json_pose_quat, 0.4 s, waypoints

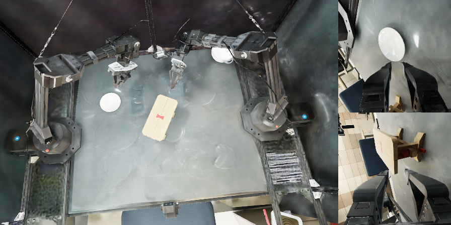R 158 -64 118, -83 42 -38, 34 -17 -93, 27. L 212 180 81, -47 48 -74, 51 -54 -67, 17. Camera -222 -22 923, 31 -2 -95, -10 -99 -2
{"right": {"position": [0.158, -0.064, 0.118], "rotation": [0.474, -0.708, -0.434, 0.293], "gripper": 0.027}, "left": {"position": [0.212, 0.180, 0.081], "rotation": [0.332, -0.866, -0.347, 0.138], "gripper": 0.017}}

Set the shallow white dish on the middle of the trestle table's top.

{"right": {"position": [0.159, -0.064, 0.118], "rotation": [0.475, -0.708, -0.434, 0.293], "gripper": 0.028}, "left": {"position": [0.215, 0.180, 0.065], "rotation": [0.344, -0.859, -0.350, 0.143], "gripper": 0.018}}
